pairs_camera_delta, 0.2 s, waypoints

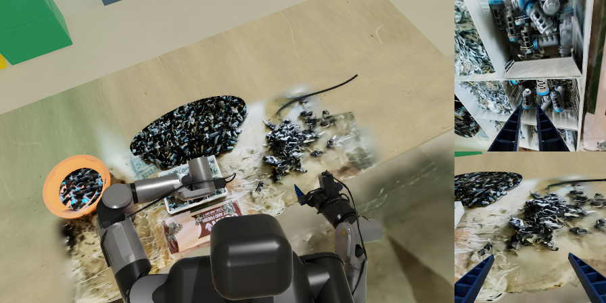R 304 116 1122, -30 -45 84, 94 -31 17, 101. L -142 152 1225, -19 23 95, 15 97 -20, 18. Camera 1215, -2 -41 -91

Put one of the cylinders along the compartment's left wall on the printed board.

L: position x=-4 y=+3 z=+13 rotation rx=+0.1 ry=-0.5 rz=+0.1 grip=-1
